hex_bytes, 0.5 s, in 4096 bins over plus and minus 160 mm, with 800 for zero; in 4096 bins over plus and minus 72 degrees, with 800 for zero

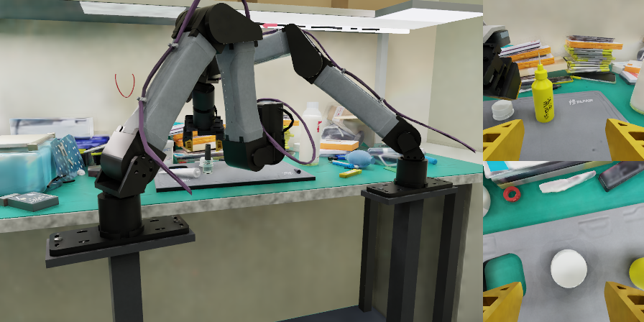R -106 168 1068, -6 87 50, 100 1 9, 61. L 40 131 963, -12 -2 99, 99 0 12, 61. Camera 238, 0 19 98, 100 1 0

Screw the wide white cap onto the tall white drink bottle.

79A81393D7FA7FD7FD5698008008008008008005AE
